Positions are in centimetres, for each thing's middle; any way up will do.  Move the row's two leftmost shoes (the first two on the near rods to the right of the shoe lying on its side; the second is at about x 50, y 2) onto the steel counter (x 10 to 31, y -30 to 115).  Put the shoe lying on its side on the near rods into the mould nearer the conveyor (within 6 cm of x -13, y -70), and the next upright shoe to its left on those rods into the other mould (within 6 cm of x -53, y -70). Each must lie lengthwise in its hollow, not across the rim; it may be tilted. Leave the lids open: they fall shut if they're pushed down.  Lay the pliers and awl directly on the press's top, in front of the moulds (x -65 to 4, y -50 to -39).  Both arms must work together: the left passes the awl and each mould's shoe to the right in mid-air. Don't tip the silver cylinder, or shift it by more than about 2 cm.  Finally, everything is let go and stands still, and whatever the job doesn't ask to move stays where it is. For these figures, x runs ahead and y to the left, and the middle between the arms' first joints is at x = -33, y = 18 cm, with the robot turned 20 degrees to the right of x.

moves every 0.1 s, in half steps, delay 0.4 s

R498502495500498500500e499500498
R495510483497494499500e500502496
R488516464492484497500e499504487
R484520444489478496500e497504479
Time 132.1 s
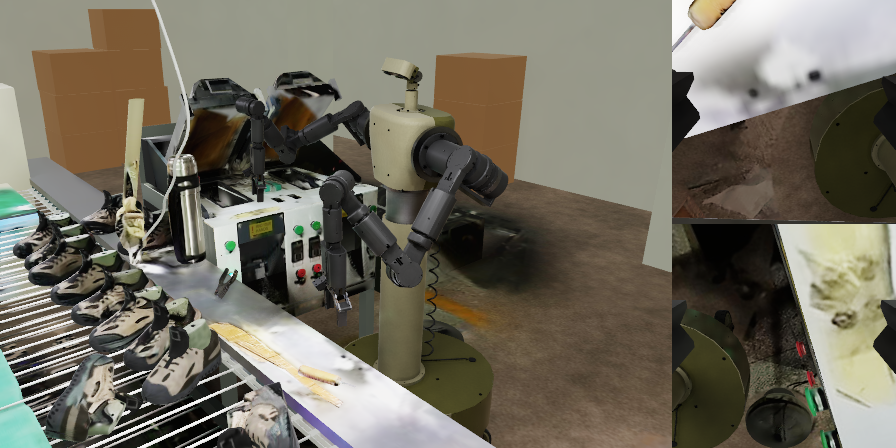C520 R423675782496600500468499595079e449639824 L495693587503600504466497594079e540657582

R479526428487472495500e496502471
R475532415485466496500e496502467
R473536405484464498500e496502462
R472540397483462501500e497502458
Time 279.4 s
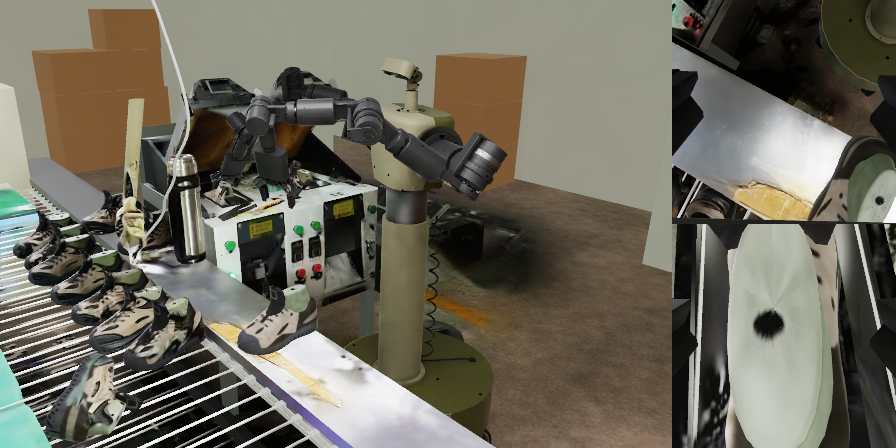C520 R380681849462576552585506553077e456585851 L453642671507591541591511459076e515564619

R506476493
R505474491
R505474491
R505474491
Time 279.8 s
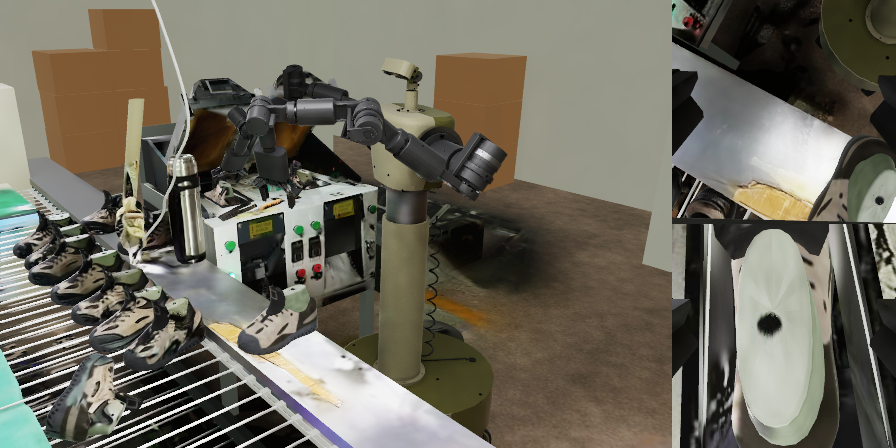C520 R381676847462576553585506553077e456583851 L453642671507591541591511459076e515564619

R506476493
R503486497
hold
hold
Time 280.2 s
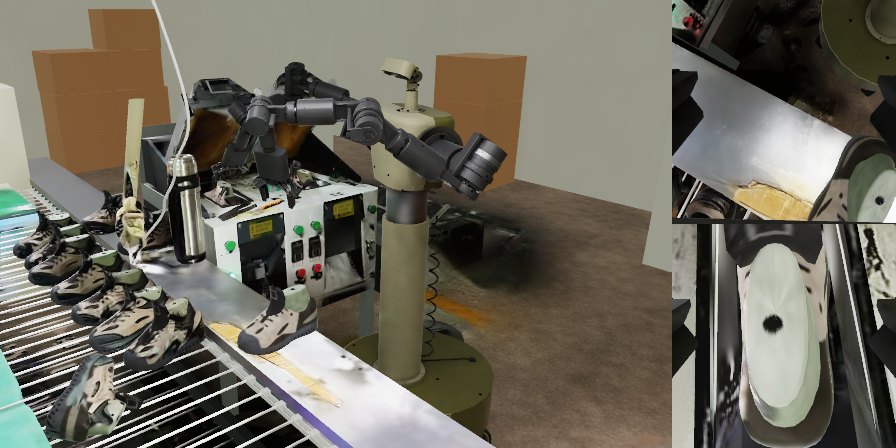C520 R382670846462576553585506553077e457581851 L453642671507591541591511459076e515564619

hold
L495504498e500502500
L483520492497496503500e496504502
L467540484492492508500e496506502
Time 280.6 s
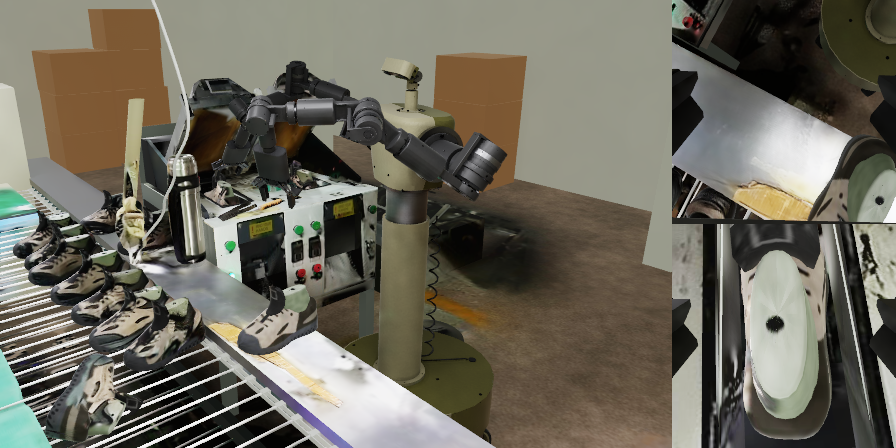C520 R383668845462576552585506553077e458580851 L453642671507591541591511459076e515565619

L449558474488492512500e492514508
L436574465484490514500e488522512
L430584456481490517500e488524512
L425592448478490520500e488524512
L416592439476490524500e487528515
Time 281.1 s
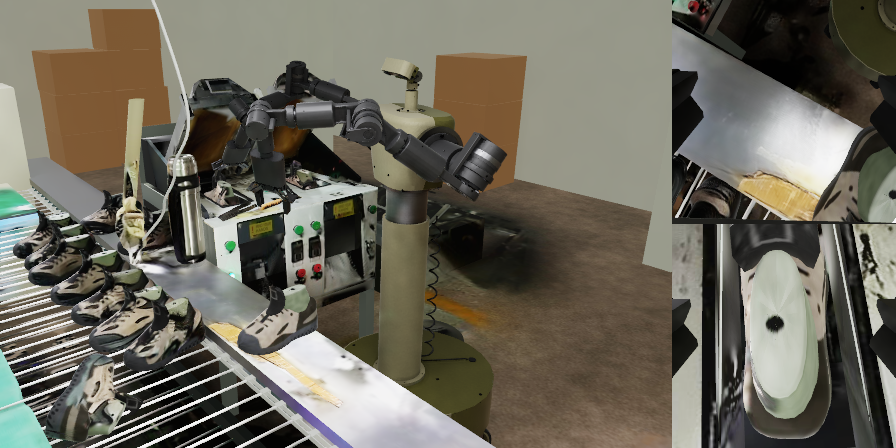C520 R383668845462576552585506553077e458580851 L448648669502592538591514462076e514566620

L415592432475492527500e488530516
L417588430474496529500e488532516
L419580431474500529500e487534519
L423570434474502529500e487538519
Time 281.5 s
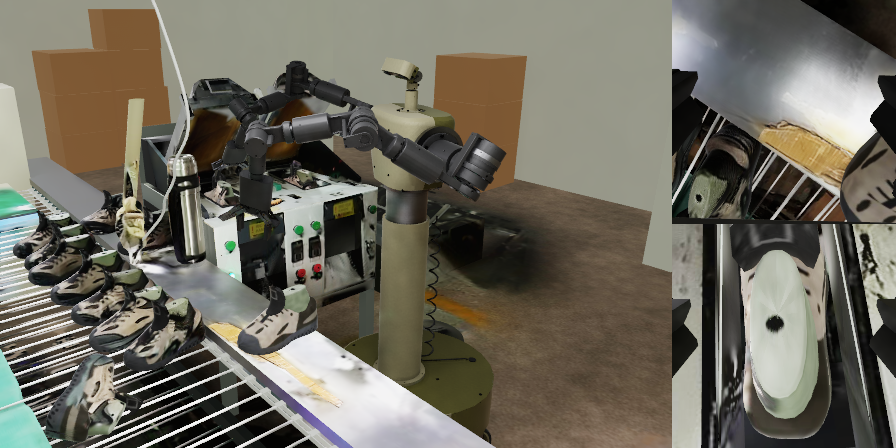C520 R383668845462576552585506553077e458580851 L432666659486596524592522466076e512571623

L428560440474504529500e488538518
L434550450475508528500e490536517
L441540460477510528500e491534519
L448530471479512527500e493532518
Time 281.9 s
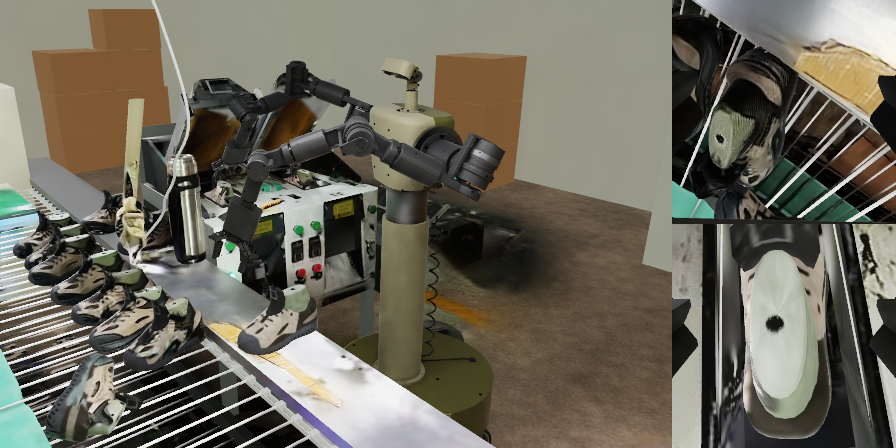C520 R383668845462576552585506553077e458580851 L413684644465593504586535463076e509578626

L454524481482514523500e494530516
L463520490485512520500e495528513
L472514497488512518500e496522511
L479510503489512516500e498516510
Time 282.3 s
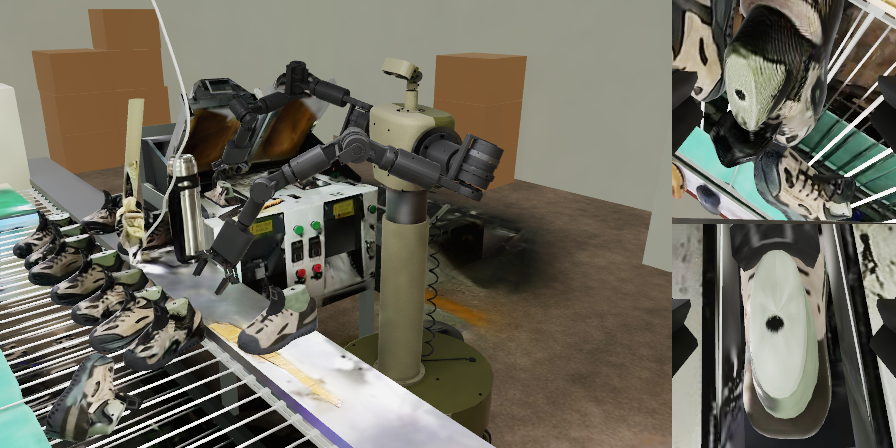C520 R383668845462576552585506553077e458580851 L399693633445583491575544451076e507585630

L486506502493506510500e499514507
L493504503495506504500e499508503
Le500502500
hold
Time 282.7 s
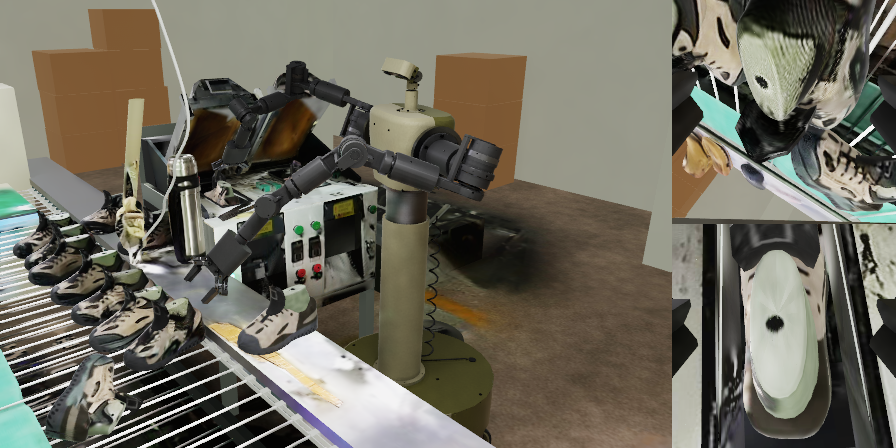C520 R383668845462576552585506553077e458580851 L392697631433573489563549440076e506590633

hold
hold
hold
L495510498496502502500
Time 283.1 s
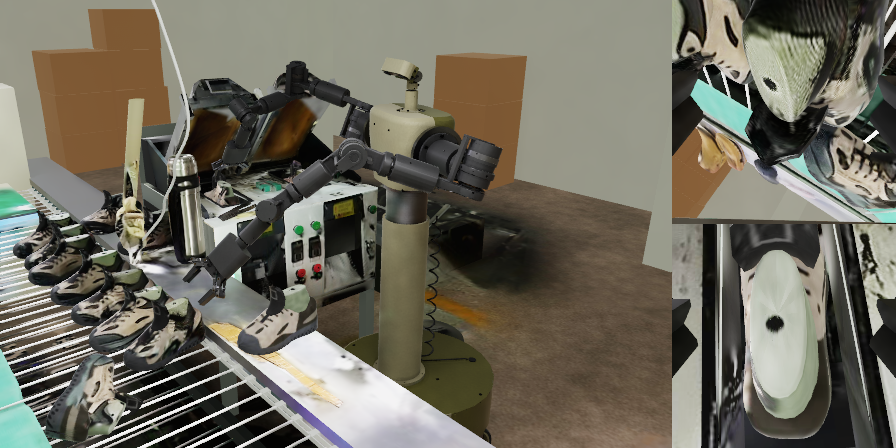C520 R383668845462576552585506553077e458580851 L391698632430570489560549437076e506592634

L488520497492504501500
L488526497492504501500
L488528497492504501500
L490522498492504501500
L487520499
L482520499
